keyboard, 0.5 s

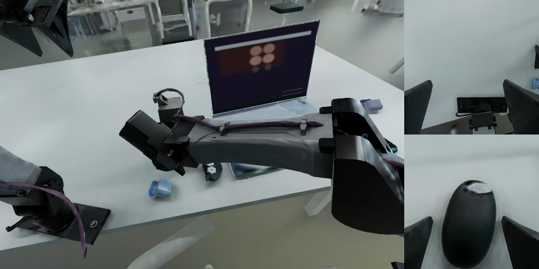R -105 400 363, -4 49 87, 100 -1 6, 86. L -359 121 432, 8 90 43, 98 1 -21, 87. Camera 420, -7 71 70, 100 9 0

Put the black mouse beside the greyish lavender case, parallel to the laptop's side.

R> x40
